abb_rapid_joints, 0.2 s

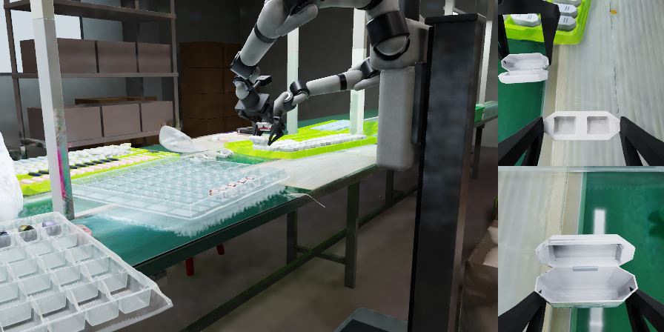R joints -43 33 -55 -92 14 18 -53, 469 32 73, -3 68 -73, 99 9 5, 61. L joints -71 69 -84 -103 40 -3 -50, 385 138 161, 1 -70 -71, -100 -2 0, 60. Camera -451 1287 304, 60 -77 -20, -79 -61 -1
T_ROB_R: MoveAbsJ [-42.8,32.9,-54.9,-92.1,13.5,17.6,-52.7], vmax, fine, tool0;
T_ROB_R: g_MoveTo 60.9;
T_ROB_L: MoveAbsJ [-70.7,68.7,-83.7,-103.4,40.5,-3.3,-50.0], vmax, fine, tool0;
T_ROB_L: g_MoveTo 60.0;

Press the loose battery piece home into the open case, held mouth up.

T_ROB_R: MoveAbsJ [-35.1,40.2,-51.5,-96.1,20.9,8.1,-50.1], vmax, fine, tool0;
T_ROB_R: g_MoveTo 20.1;
T_ROB_L: MoveAbsJ [-72.6,60.7,-80.7,-102.9,42.9,4.4,-48.1], vmax, fine, tool0;
T_ROB_L: g_MoveTo 19.2;
